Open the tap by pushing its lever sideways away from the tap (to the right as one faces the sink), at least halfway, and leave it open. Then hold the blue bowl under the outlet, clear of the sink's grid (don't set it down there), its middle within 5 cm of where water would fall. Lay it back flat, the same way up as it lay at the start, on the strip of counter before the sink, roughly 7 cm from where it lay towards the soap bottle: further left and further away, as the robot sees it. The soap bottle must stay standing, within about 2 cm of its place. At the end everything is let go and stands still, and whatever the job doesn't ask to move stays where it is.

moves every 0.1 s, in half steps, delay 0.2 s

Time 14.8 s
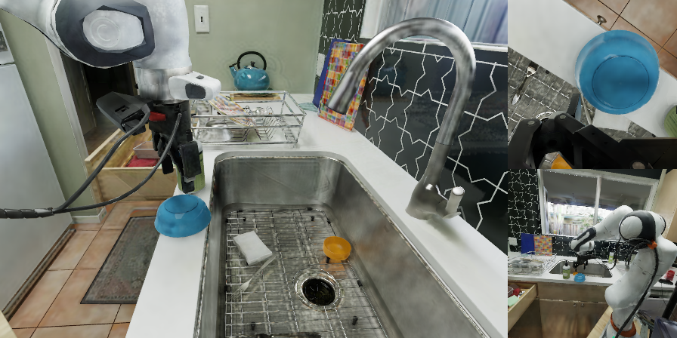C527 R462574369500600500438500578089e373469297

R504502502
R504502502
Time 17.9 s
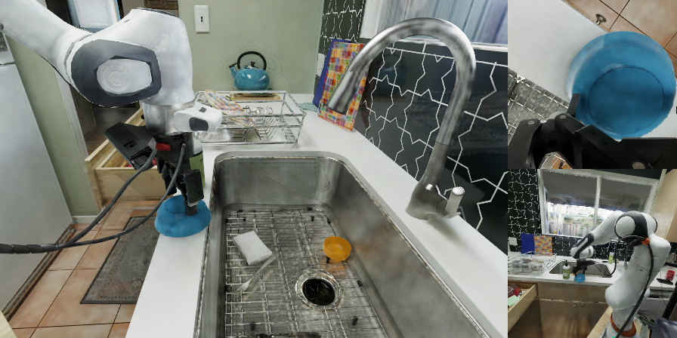C527 R462587370500600500437500578089e379469300

R500498496
hold
R500500498500500500460
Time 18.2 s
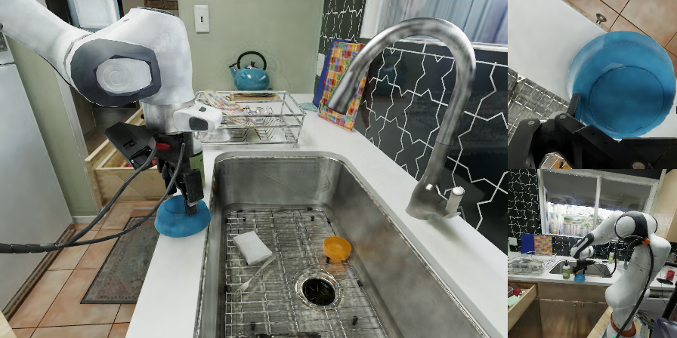C527 R462587370500600500438500578089e379469300

R500500498500500500460
R500500500500500500460
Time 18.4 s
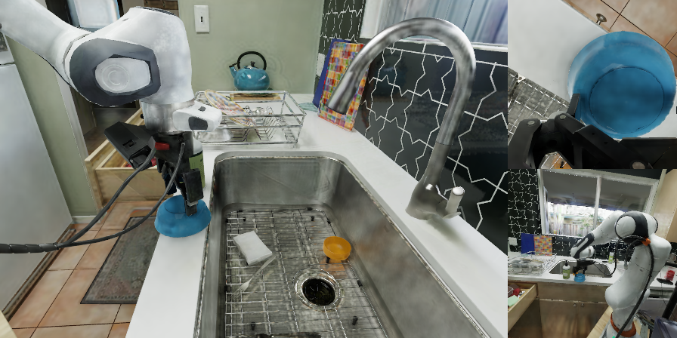C527 R462587370501600500438500578087e379469300

R498502500500500502460
R494514498498500504460
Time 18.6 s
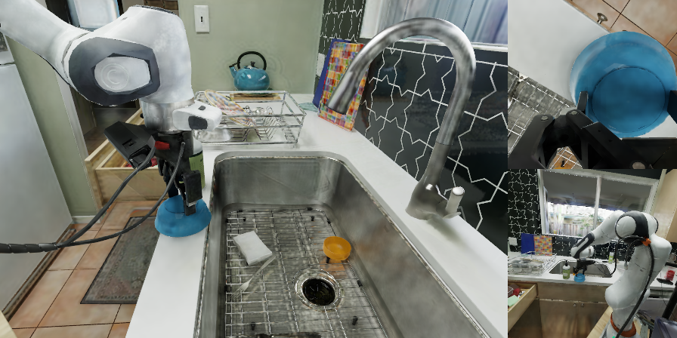C527 R462586369502600501438501578071e378469300

R498514500498500506460
R498514500498500506460
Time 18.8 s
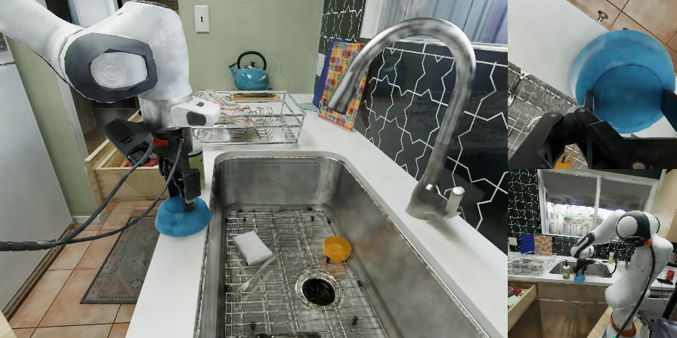C527 R462585370502600501438501578065e377469299

R498514500
R498514500
